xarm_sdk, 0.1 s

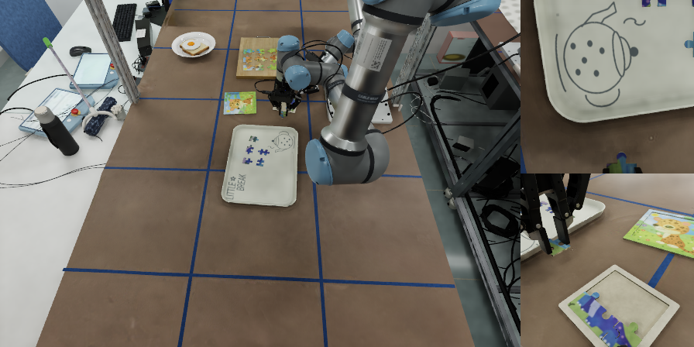R 247 -23 18, 64 42 -64, 55 -84 0, 0. L 316 123 52, 0 0 -100, 98 -21 0, 25. Camera 375 1115 984, 3 -59 -81, -100 -3 -1
right.set_servo_cartesian([246.9, -23.0, 18.1, 179.9, -49.9, 33.4])
right.set_gripper_position(0)
left.set_servo_cartesian([315.6, 123.4, 51.7, 179.8, -0.2, 78.1])
left.set_gripper_position(246)

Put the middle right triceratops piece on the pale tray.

right.set_servo_cartesian([246.9, -23.0, 18.1, 179.8, -49.8, 33.4])
right.set_gripper_position(2)
left.set_servo_cartesian([368.7, 217.6, 49.2, 179.7, -0.1, 78.4])
left.set_gripper_position(115)
